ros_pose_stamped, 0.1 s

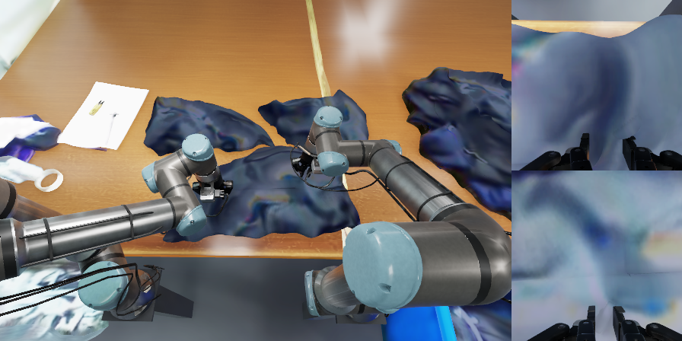R 415 -218 130, -2 5 -100, -3 100 5, 22. L 316 111 128, 2 -5 -100, -4 100 -6, 39. Camera -100 -21 1004, 51 -1 -86, 1 -100 1
right_pose: {position: {x: 0.4149, y: -0.2176, z: 0.1303}, orientation: {x: 0.015, y: -1.000, z: -0.026, w: 0.008}}
right_gripper: {position: 0.0224}
left_pose: {position: {x: 0.3163, y: 0.1106, z: 0.1285}, orientation: {x: -0.018, y: 0.999, z: -0.028, w: 0.008}}
left_gripper: {position: 0.0393}

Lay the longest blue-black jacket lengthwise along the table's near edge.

right_pose: {position: {x: 0.4149, y: -0.1952, z: 0.1235}, orientation: {x: 0.008, y: -1.000, z: -0.020, w: 0.008}}
right_gripper: {position: 0.0000}
left_pose: {position: {x: 0.3212, y: 0.1335, z: 0.1224}, orientation: {x: -0.008, y: 1.000, z: -0.019, w: 0.005}}
left_gripper: {position: 0.0036}
